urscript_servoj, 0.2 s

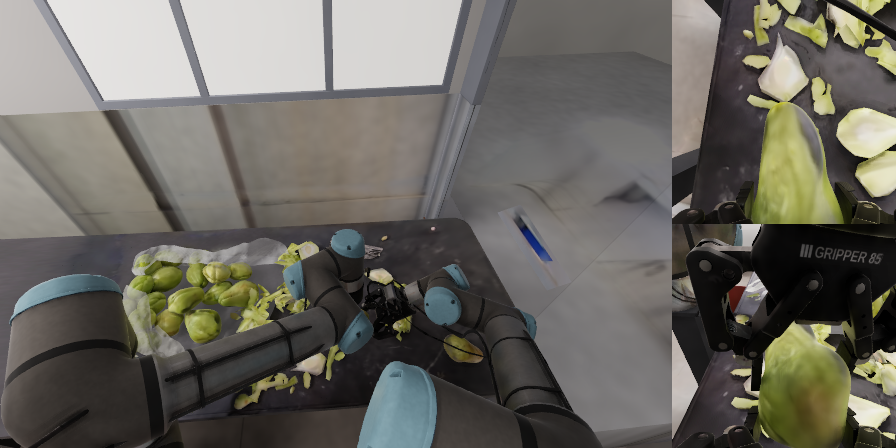R joints 61 -100 135 -92 -48 46, 349 -143 152, -2 78 -62, 100 3 1, 64. L joints 29 -78 102 -111 -97 20, 348 -110 169, -12 -2 -99, 98 16 -12, 68. Camera -44 -50 974, 70 -5 -71, -8 -100 -1
servoj([1.0580, -1.7421, 2.3502, -1.6051, -0.8351, 0.7942]) # right
rq_move(68) # right
servoj([0.5080, -1.3691, 1.7744, -1.9305, -1.6894, 0.3501]) # left
rq_move(57) # left

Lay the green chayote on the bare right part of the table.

servoj([1.0583, -1.7421, 2.3504, -1.6043, -0.8351, 0.7942]) # right
rq_move(185) # right
servoj([0.5086, -1.3715, 1.7716, -1.9264, -1.6896, 0.3508]) # left
rq_move(0) # left
